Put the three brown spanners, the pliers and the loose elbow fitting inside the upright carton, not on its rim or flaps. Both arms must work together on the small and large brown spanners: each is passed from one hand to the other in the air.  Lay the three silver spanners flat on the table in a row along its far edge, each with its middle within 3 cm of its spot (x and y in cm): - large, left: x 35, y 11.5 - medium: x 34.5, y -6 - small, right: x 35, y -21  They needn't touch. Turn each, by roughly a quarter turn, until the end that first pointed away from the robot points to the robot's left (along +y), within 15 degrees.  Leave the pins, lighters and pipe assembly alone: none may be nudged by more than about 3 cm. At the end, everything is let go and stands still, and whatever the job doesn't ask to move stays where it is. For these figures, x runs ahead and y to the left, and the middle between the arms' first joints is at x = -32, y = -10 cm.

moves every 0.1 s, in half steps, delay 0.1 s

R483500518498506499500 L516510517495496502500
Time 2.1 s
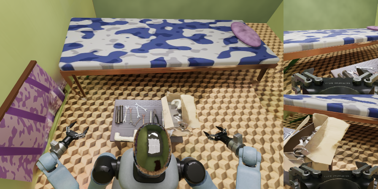C555 R626747355469559575593503537104e619719214 L403743361539527588591501460103e429763234

R469498538496510498500 L530520532489492503500
R430492567496514500500e551432523 L562532558482488504500e490486485
R413492590494522499500e585372545 L578542578475484505500e439432456
R395506594487524495500e609372592 L602550584469486506500
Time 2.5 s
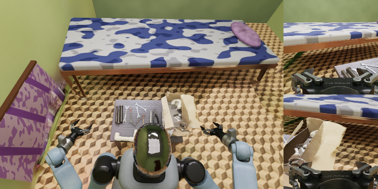C555 R620745365477560577597503526104e625715219 L408748370529536589595499470103e426759233

R385506600484528496500e626416651 L608562583464486508500
R369506596483526498500e626442706 L621572579457484509500e278306585
R357508594480526499500e619452761 L637582578450482512500e267304686
R336512578479520500500e592458790 L662586562441486514500e281284782
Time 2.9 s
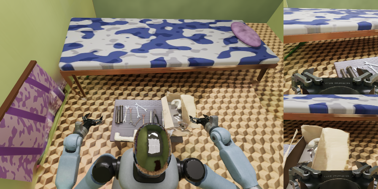C555 R604744383490564576600504509104e643699242 L422752386519549585598497480103e400734236

R324516562476516503500e555460808 L679590548432488518500e322202879
R317518533474506506500e516464779 L688586514421494524500e404134925
R327512514479496509500e481468726 L694586486415498527500e511124932
R356504502485490510500 L669574464417498533500e600160885
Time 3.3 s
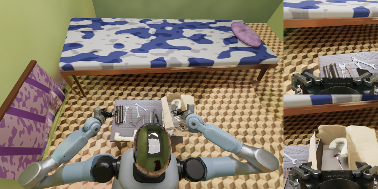C555 R573747393493575566600509499104e652693290 L450758397520568570598491481103e377701276

R368506493486490513500 L648552461424500536500e661222822
R368516484483490511500 L621528469444502529500e659314733
R372528477480490508500 L596508486465504520500e627398648
R390556464474494497500 L544498503489502508500
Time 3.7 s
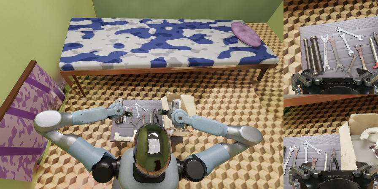C555 R548750391484580557598517504104e644689317 L473767391509592538598497483103e391662322

R407578453469498490500 L503500506
R424590448467498485500e399486612
R437592448468498483500e397490595
R460568465478500486500
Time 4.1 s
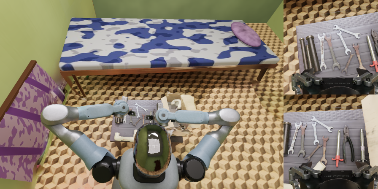C555 R526766380488592536599512504104e625687343 L478766391507594534598500481103e398658330

R474546477487502491500 Le490516502
R490524490493502496500 Le490516502
R496510495
hold
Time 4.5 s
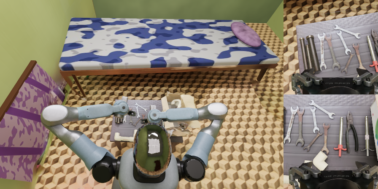C555 R521774376493596528600507503104e614688352 L478766391507594534598499482103e397660330

hold
hold
R495514497503488499460 L502518508498498499460
R490526493507476499460 L502538517496494500460
R484546480510458498460 L506572531493486501460
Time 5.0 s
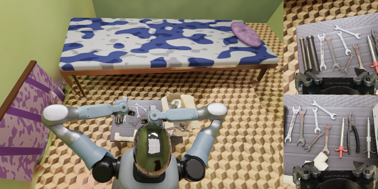C555 R520776376491595529599506508084e615688352 L478768392506594533599499483085e398661332

R479560475513444498479 L507596542490482502460
R479570468506438494491e499508502 L505612546488480501462e542570575
R479572466496438491500e489502508 L503616549488478501474e537586570
R480566478490442488500 L507612547488480501489
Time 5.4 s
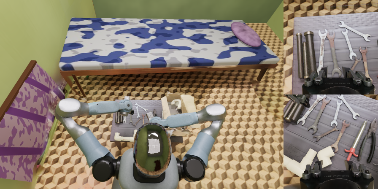C555 R514788371481594529588503548054e615691352 L479787401502596528600499495032e406670345

R483564484488446484500 L508602545488482501500
R487546491489462487500e451472528 L506574535494486499500e521572532
R491532495491476491500e451458524 L502550526496490500500e503568515
R499512506498488495500 L503524511496494498500
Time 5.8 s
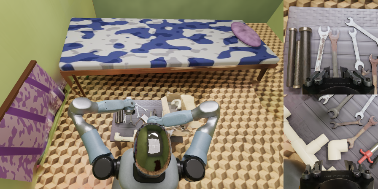C555 R510799367481597514567502574054e608690356 L480805408499598522600500506026e413683354

R503504506 L502506505
R501498503
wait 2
R499522506503494499500 L503518504
R498544512503490499500 L504538509
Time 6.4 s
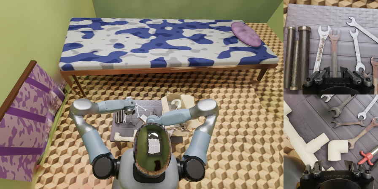C555 R510800367482598513565502576054e605687357 L480807409499598521600499507026e413687354

R496560507e463500519 L502548508e503550506
R494560508e450490521 L498548508e499556502
R496542512 L500536504
R500526509 L501522503
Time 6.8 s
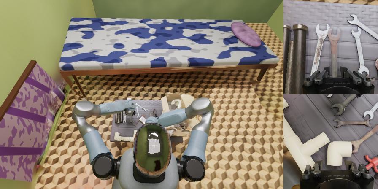C555 R508811369481597513561501579054e599688360 L480815411499598521600500507026e414695355

R499512502500500500460e483488507 L505508503500500500474
R500504500500500500460e486484504 L504504500500500500474e496514498
R501498503500500500460 L501504498500500500484e495514497
R500500500500500500463 L501502498501500498493
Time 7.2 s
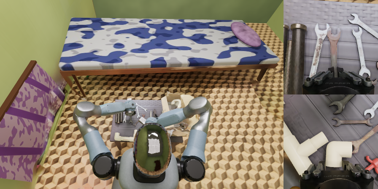C555 R508813369482597513561501579038e596687361 L481817412499598521600500507008e414698355

R500500500500500500463 L501502498500500500493
R501500503500500500463 L501502498500500500493
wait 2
R500480500 L501484498
R500462500 L501466498
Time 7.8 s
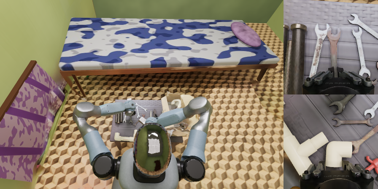C555 R508813369482597513561501579039e596686361 L481817412499598521600500507008e413698355

R497448501e492442494 L501450503
R497448501e488432493 L503444504e480496487
R499468502 L504464502e485506490
R500490500 L506488501
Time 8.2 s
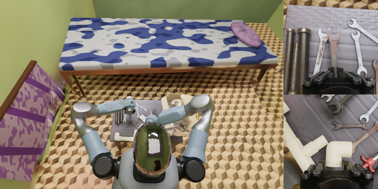C555 R508804370482597513562501579039e596677360 L480808412498598521600500508008e411696353

R500500496 L504500497
hold
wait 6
R505488507504512502490
R509476516504524505490
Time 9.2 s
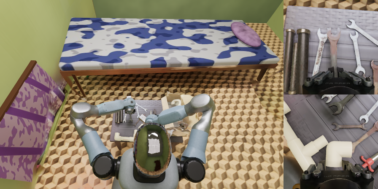C555 R509803370482597514563501578039e596676359 L481808412499598521600499508008e410696353

R519458528505540507490
R523444537507552508490e531472480
R526434541509556509490e535474478
R527428544510558510490
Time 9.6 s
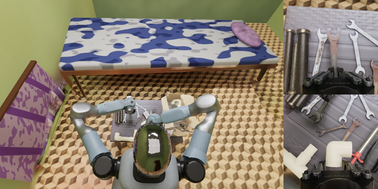C555 R513795376483596523584502554039e601672356 L481808412499598521600499507008e410696353

R532414551510558515490
R536400556511554517490
R541386563514538521490e595504437
R540378560516522522490e607516423
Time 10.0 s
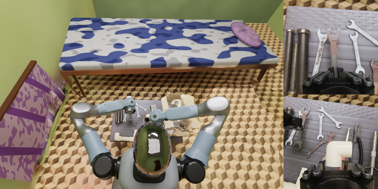C555 R521777386485592536598509518039e612668348 L481808412499598521600499507008e410696353

R549382560514512521490
R555384559514504521490
R583406565511506513490
R605428570511508506490
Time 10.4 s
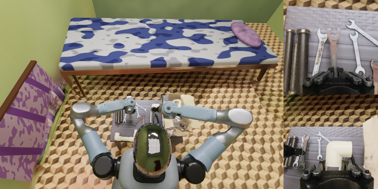C555 R532754398475586545597521512039e632670331 L481808412499598521600499507008e410696353

R622462568506510497490e552530433
R633488562503510490490e538530446
R633506557500510487490
R635514557500510484490
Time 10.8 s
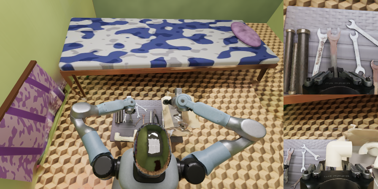C555 R556748410481585549598517508038e641674318 L481808412499598521600499507008e410696353

R609558547494512474490
R581600534487512466490
R545624517481508463490
R534620513483510464490e429490598
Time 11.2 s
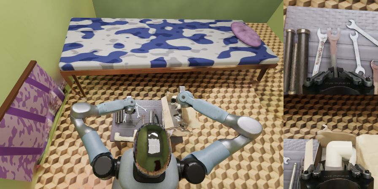C555 R575761418502589545600498501038e638675323 L481808412499598521600499507008e410696353

R522596510488506471490e436492581
R525574509490504476490
R527554510492504482490
R519548508492502485490
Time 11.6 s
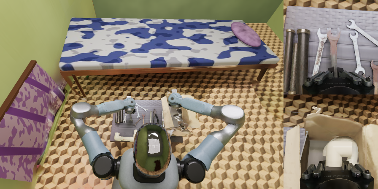C555 R579779420520591537598479499038e627674338 L481808412499598521600499507007e410696353

R513528505496502491490
R506512501
R501506498
R500506496
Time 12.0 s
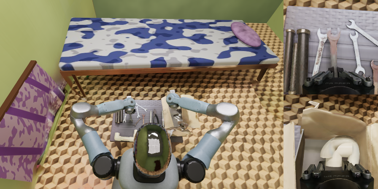C555 R581783421526590535596473498038e624675342 L481808412499598521600499507008e410696352

R500506496
R499506497
R499506497
R500506496
R500506496
R499506497
R499506497
R500506496
R500506496
R499506497500500500514 L514478499502502492493
R499506497500500500513 L530454495507504483493
R491480491502498508511 L555416495513508468493
R482454486507498517500 L573390491517510459493e434496445
R473406479515496535500 L585378489520512454493e436502441
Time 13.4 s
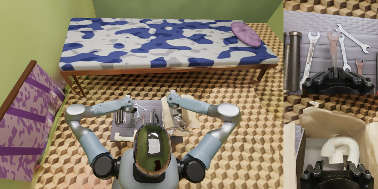C555 R580781420522591536597477498050e627675338 L489796411515595527599484503008e404694347

R467376473518492551500 L595382483519514451493
R453372470522490557483 L599392480520516450493
R436382468523490560483 L603394485521514448493
R401418465516486559488 L603408480518514449493
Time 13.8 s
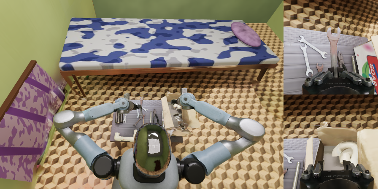C555 R572758414487587548599513502041e642676316 L509771409550578537586451488008e393695337

R376446470514486555500e519520456 L603416480520514450493
R365468469512484550500e508514484 L576440486515508463493
R371474470511486547500 L550464488509506475493
R404486476506490535500 L525482495504504488493
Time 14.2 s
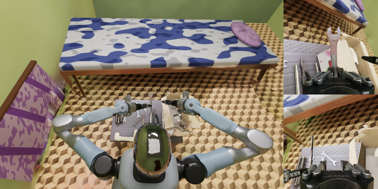C555 R546746409450568553585550516034e648681306 L527756405574555540566430474008e391699335

R437492482504492522500 L507496499
R472496494503496511500
R493500496
hold
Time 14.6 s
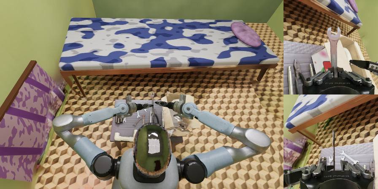C555 R535745406438559552576561521034e647683307 L529755405576552539564428473008e391700335

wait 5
R487514511
R475526521
R468534526
R470536527
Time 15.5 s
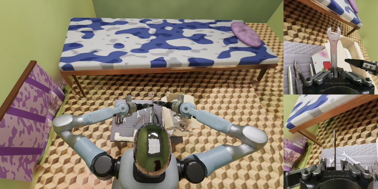C555 R532747409438558553576561521034e646682312 L529755405576552539564428473008e391700335

R476532523
R482526520
R492514511498502499467 Le501488503
R497506505498500499467 Le501488503
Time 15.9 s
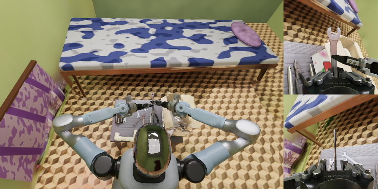C555 R527752412438559552576561521034e642682319 L529755405576552539564428473008e391700335

R501502503500500500478
hold
hold
hold
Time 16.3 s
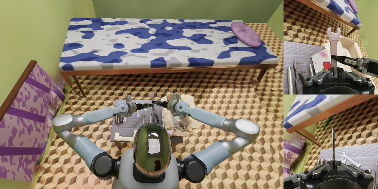C555 R527753413439559552576561521005e642682320 L529754405576552539563428473008e391699335

L501502498500500500517
L501500498500500500517
L501500498500500500514
L501502498500500500505
hold
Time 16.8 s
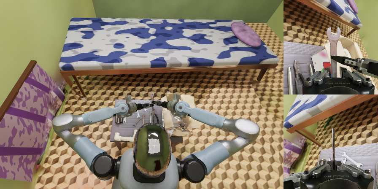C555 R527753413438559552576561521005e642682320 L529754405576552540563428473022e391699335

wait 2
R525498500498502492496 L483490489
R548496496497504485496 L467478480
R587488494496508473496 L442504473499506515500
R612488490493510462496 L429534467500514530500
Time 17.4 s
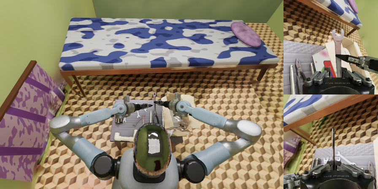C555 R534753412445565552582555518005e643680317 L525753402575553539564429473023e389698331

R625480492493512458496 L430574474500518543500
R627478491493512458496 L442600481499522549500
R627494491492512460496 L449610484498524551500
R626510493489512460496 L446612487499522552500
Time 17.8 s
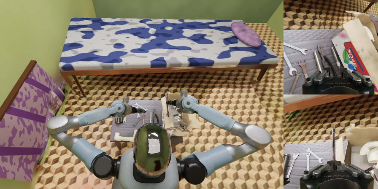C555 R559751410472581551596528508005e645676310 L512769396561575528578451462023e389694331

R578564499480508478496 L446612487499522552500e549464560
R529604509474506497496 L448612483497522553500e563458568
R506622506472504505496 L442606489499522552500
R502608508478504507496 L447600490500522547500
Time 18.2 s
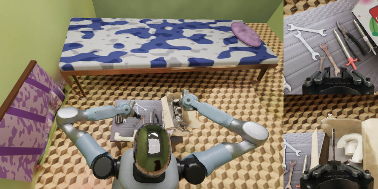C555 R571765410483590540598517501005e643675314 L502792393533592519584481449023e399689343

R495584509485502510496 L462574491499514536500e567470552
R494568508488502514496e488508527 L477550492498510524500e561458542
R494552508492500514496e490504519 L485520503501504512500
R496544507493500512496 L490506506
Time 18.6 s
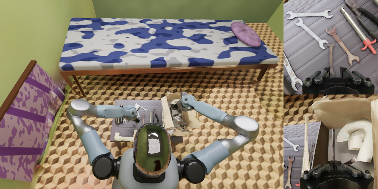C555 R569781411475592531596526499005e640678322 L496806390514598516580499441023e411684353

R503526504496500507496 L495500504e512476504
R506510501 L496498503e512476504
L495498504
hold
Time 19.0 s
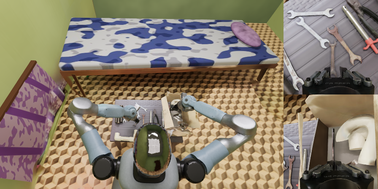C555 R568785412471591529595530499005e639679324 L495806391513598516581499441023e413681354

hold
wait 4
R500500500500500500520 L500518504
R500500500500500500520 L502538510
R506480497502502492516 L502550510e533506522
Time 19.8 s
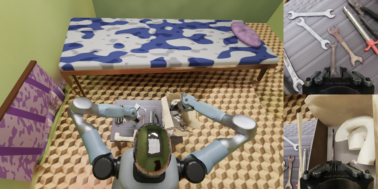C555 R568785412471591529595530499013e640678323 L495808392513598517581499441023e414682354

R514460491506502485505 L502550508e540500523
R511420483513500484500 L498534508
R514396474519500485500e521462439 L497522505
R506386472524498493500e529474420 L499512502500500500477
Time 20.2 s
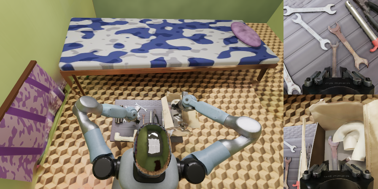C555 R572774410481592535598521498024e641675318 L496816393513598516581499441023e420683358

R499390468526496498500 L500506500500500500477e521482507
R500422475519498499500 L497502501502500501485e523476508
R494446481513498500500 L496502500501502503494
R496474491506498501500 L496484498499500502494
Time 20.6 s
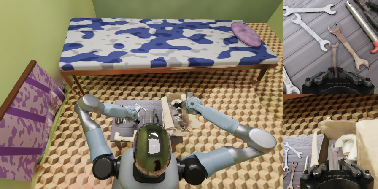C555 R573755405483586548598519502024e647674304 L496817394513598517581499441007e422681359

R497492496 L499464497500500500494
L500450500e503450490
L501448498e508444489
Re496486503 L500468500
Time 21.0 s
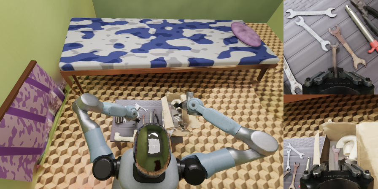C555 R573753405482585550598519503024e648675301 L496810394513598517581499442007e422675357

Re496486503 L500490500
L498502495
L500500496
L500500496
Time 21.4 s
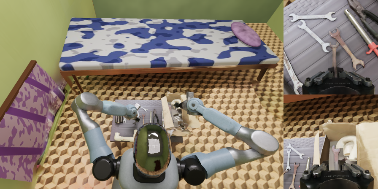C555 R573753405482585550598519503024e647673301 L496807394513598518581500441007e423672357

L500500496
L500500496
hold
hold
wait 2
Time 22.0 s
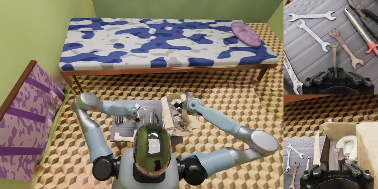C555 R573753405482585550598519503024e647673301 L496808393513598517581499441007e422671356

hold
R475494500502498508509 L509478505500496491494
R449488502504494518509 L520454509500492482494
R410482502507490533506 L539414516500484466494
R384476506510488544500 L555386520502480454494e432472445
R376476502509486546500 L562374529505476448494e427482441
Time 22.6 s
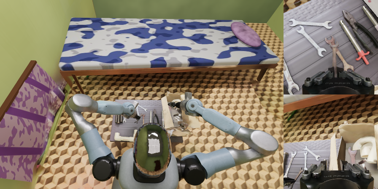C555 R559750406464578552593536509032e647674302 L501796395528594518584485448007e415669351

R378476503509486543500 L566376524504476446494
R412484503508490532500 L573386525503476443494
R443492501505494521500 L574394526502474445494
R475498500502498510500 L572408523501476446494
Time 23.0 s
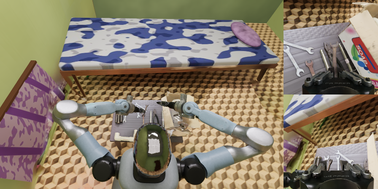C555 R537745406441561552578559520032e647676306 L515771401558576528580453462007e402670341

R493500501 L570416522501478446494
L551444516500482462494
L534464509500488475494e488540501
L519480503500496487494e489528499
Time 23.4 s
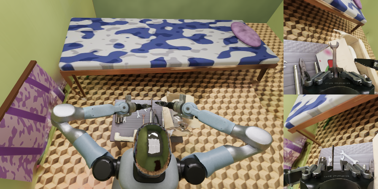C555 R535745406439559552577561520032e646676307 L528756405574555539566430472007e397676339

L504494502
hold
hold
hold
